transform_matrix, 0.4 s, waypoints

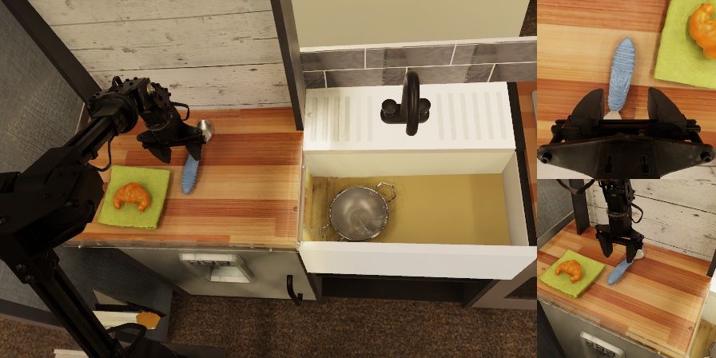R 339 25 46, -1 -1 -100, -7 100 0, 43. Camera -2 -251 700, 40 18 -90, 7 -98 -17
matrix: -0.998 -0.068 -0.005 0.339 -0.068 0.998 -0.005 0.025 0.006 -0.005 -1.000 0.046; gripper: 0.043

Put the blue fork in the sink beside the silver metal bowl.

matrix: -0.998 0.069 -0.008 0.345 0.069 0.998 -0.004 0.016 0.007 -0.005 -1.000 0.030; gripper: 0.044
